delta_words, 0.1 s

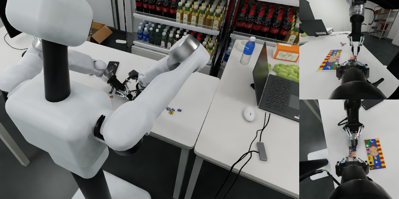R -76 964 896, -21 96 17, 65 0 76, 22. L -99 968 945, 71 50 -50, -58 0 -81, 8. Camera 978, 0 71 70, 100 0 0

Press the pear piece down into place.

R right 1 up 4 tipaway 0 open 1 L right 0 close 1
